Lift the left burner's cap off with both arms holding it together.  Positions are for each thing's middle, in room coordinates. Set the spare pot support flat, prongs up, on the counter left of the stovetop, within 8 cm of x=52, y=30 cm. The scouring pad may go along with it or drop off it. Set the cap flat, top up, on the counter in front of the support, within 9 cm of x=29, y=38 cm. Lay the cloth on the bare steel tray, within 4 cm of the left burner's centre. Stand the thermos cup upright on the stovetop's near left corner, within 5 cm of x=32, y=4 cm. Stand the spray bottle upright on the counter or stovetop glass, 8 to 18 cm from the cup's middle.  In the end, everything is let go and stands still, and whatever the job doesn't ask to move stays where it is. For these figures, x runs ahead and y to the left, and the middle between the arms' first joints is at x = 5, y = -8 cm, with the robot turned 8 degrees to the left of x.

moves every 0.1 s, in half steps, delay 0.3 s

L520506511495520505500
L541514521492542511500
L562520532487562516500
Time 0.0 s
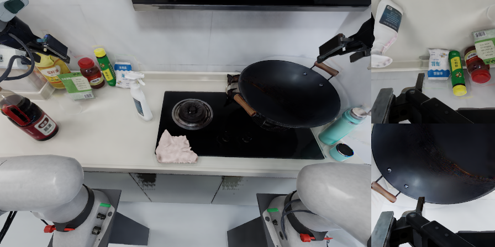C553 R604578362505587549400504503088e583537212 L396579370501588548400498506087e405537221

L576522543483574517500
L579520549481578517500
L576518555481580519500
L572518554478580523500
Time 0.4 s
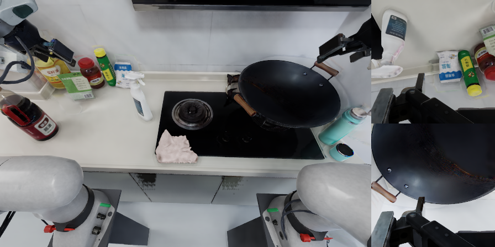C553 R604578362505587549400504503088e583537212 L403582372506590544405492529087e401534224

L568518554478580525500
L566518553480578525500
L566516553480578525500
L565518551480580525500
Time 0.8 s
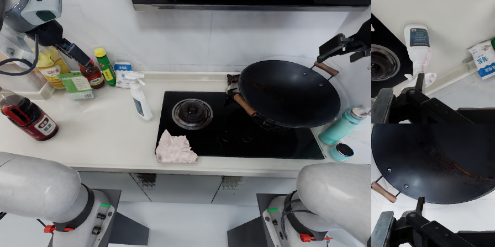C553 R604578362505587549400504503088e583537212 L415586378513594533425488565087e392525237

L565516551480580525500
L564516553482580525500
L564516555482580525500
L560520552481580527500
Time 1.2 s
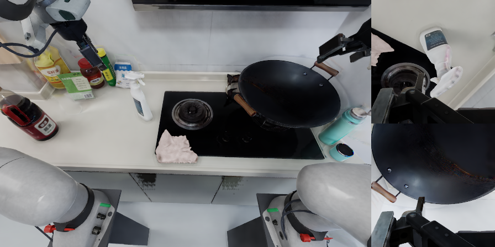C553 R604578362505587549400504503088e583537212 L426590383514597519457488590087e390517254

L556524552481578527500
L551540549484570524500
L545554546486560522500
L527566535492540515500
